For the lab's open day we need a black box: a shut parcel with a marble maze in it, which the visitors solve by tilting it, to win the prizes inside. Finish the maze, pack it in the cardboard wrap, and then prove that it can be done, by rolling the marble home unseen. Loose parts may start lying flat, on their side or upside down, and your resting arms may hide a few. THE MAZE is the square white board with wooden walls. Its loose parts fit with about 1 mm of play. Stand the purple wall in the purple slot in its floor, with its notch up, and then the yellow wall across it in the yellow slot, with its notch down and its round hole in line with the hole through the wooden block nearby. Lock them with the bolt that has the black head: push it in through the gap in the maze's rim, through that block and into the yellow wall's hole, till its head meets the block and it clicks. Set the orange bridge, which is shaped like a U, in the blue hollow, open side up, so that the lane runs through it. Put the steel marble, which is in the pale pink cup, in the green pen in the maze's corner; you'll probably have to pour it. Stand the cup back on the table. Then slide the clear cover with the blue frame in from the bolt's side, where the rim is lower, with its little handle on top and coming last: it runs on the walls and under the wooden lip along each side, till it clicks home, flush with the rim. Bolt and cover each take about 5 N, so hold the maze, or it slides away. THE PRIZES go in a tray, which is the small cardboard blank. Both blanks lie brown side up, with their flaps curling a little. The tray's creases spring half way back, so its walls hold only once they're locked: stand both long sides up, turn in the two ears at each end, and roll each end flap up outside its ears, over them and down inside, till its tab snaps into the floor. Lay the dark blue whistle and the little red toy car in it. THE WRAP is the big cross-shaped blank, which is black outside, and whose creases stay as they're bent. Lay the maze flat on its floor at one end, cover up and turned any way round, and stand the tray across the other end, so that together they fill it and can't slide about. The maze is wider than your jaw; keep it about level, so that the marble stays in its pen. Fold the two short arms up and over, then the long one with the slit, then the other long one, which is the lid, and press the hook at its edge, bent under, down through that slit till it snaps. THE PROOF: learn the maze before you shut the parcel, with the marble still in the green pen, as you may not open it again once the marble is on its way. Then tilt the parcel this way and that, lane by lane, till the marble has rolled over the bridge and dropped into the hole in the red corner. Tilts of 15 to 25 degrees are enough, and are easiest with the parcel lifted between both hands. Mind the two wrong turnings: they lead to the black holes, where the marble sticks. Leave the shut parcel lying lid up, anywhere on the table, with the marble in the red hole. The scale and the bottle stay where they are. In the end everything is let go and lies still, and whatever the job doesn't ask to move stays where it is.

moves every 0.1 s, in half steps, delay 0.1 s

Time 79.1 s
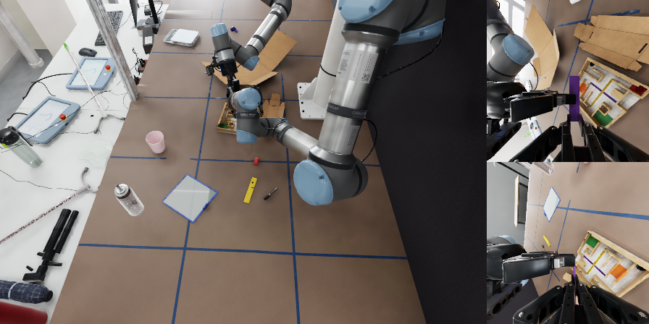C555 R492723489527571435473570566004 L481723485473570566526571435022

L500500500500500500520
hold
hold
hold
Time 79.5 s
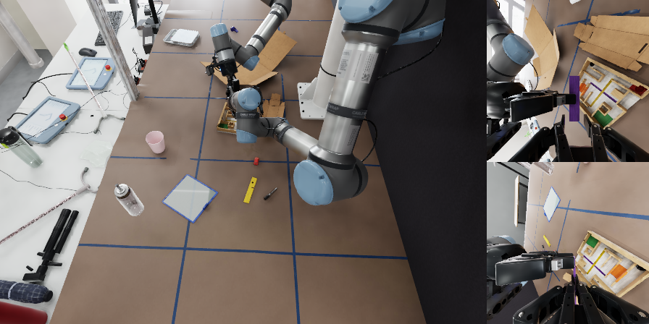C555 R492723489527571435473570566004 L481723485473570566526571435043

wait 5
L504492492
L507484484
L509474478
L511466472
L511464470
L513462467
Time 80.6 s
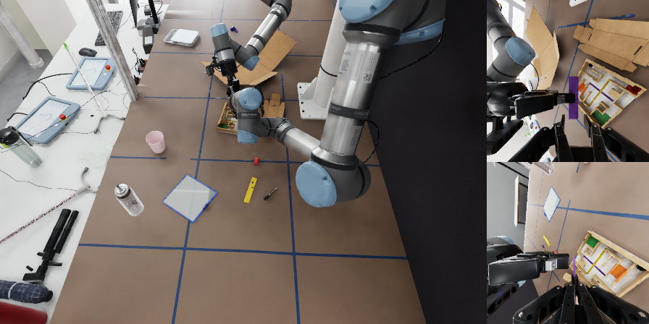C555 R492723489527571435473570566004 L483721483473570566526571435043

L513462467
L511466470
L507474478
L505482486
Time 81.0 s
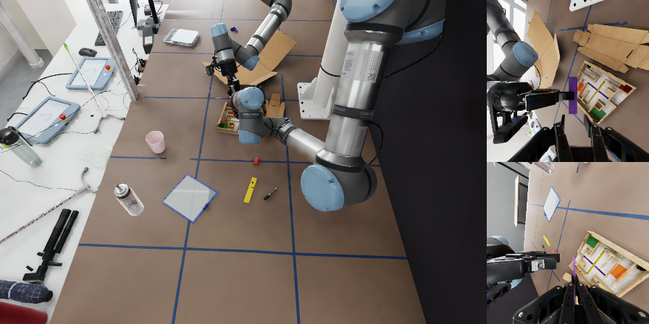C555 R492723489527571435473570566004 L484717480473570566526571435043

L502488492
L502492496
L500494498
L500496498
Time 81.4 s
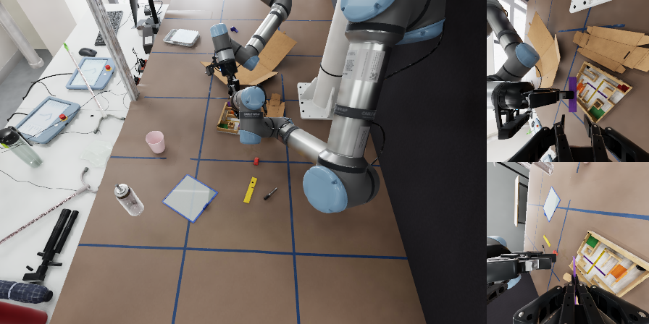C555 R492723489527571435473570566004 L485715478473570566526571435043

hold
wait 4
L497512480496496496500
L491544422483484485500
L487584336467466469500
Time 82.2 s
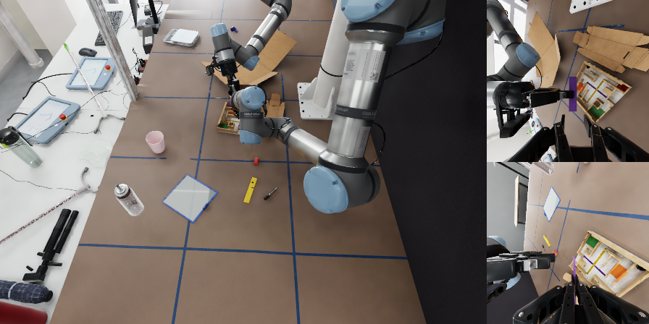C555 R492723489527571435473570566004 L484715477473571565527571434043

L491622236450444452500
L494606266456450458500
L512616197448434448500
L515584269462448461500
